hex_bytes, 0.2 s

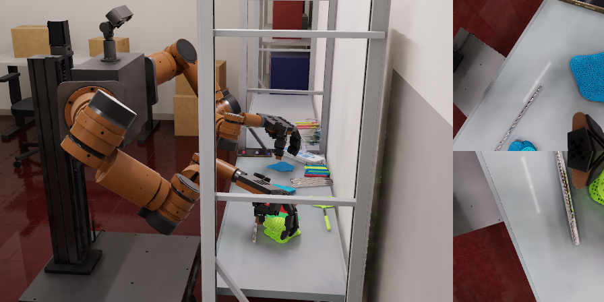R 137 815 1517, -15 99 -6, -41 0 91, 91, tips -92 -62 158, -140 -167 147, -107 -178 150, -37 -90 43, -19 -109 34. L 234 772 2074, -10 99 -14, 30 17 94, 98, tips -94 62 158, -137 166 150, -114 187 148, -37 90 43, -18 109 34. Camera 851, 0 34 94, 100 0 0

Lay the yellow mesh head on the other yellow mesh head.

8058078038008008006698008008008008008008008008008008008008008008008008008008008008005B9800800800800800800800800800800800800800800800
